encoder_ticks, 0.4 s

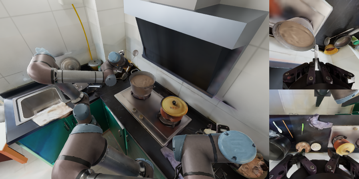R joints 44 -126 111 -95 -71 -42, 371 -421 405, 46 -1 -89, 1 100 0, 87. L joints 70 -106 122 -143 -56 -34, 540 450 358, 68 35 -65, -45 89 1, 10. Camera -48 -361 999, 45 56 -69, 78 -63 0
2545,617,3314,972,1238,1571,87,2845,839,3435,416,1408,1659,10

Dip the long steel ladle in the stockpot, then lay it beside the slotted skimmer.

2545,617,3314,972,1238,1571,87,2842,834,3446,398,1421,1656,0
